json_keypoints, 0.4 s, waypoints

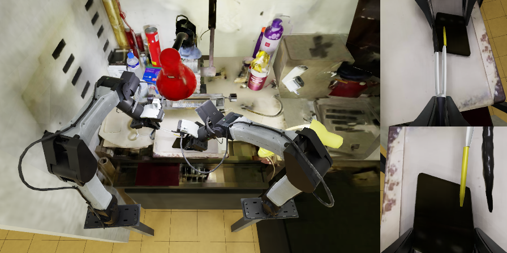R 246 2 124, 8 65 -76, 99 -14 -2, 50. L 287 118 196, -12 -57 -81, -97 26 -4, 9. Camera -137 -5 855, 53 -1 -85, -5 -100 -2
{"right": {"points": [236.5, -75.7, 214.6, 211.3, 7.0, 124.3, 280.4, -2.6, 123.2]}, "left": {"points": [301.3, 186.8, 294.0, 273.6, 122.0, 195.9, 301.1, 114.6, 197.1]}}

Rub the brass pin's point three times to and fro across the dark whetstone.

{"right": {"points": [236.7, -73.8, 215.5, 232.6, 5.9, 124.8, 259.6, 2.4, 124.7]}, "left": {"points": [300.4, 174.8, 280.1, 272.2, 109.3, 183.0, 291.1, 102.8, 184.0]}}
